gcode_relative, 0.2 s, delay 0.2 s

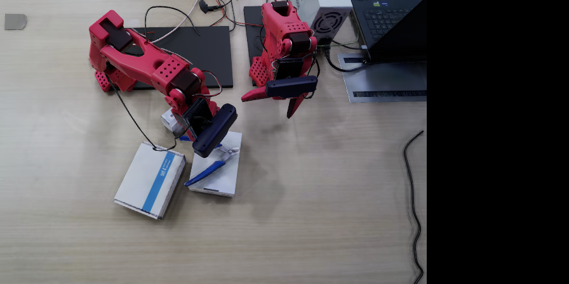R 178 34 69, 19 21 -96, 94 -31 12, 12. L 113 194 37, 43 6 -90, -16 99 -1, 115. Camera 347 28 511, -34 2 -94, 3 100 1

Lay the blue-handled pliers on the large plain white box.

T1 G91 G1 X-2.7 Y1.5 Z-5.1 A-0.2 B0.1 C0.6 S0.0
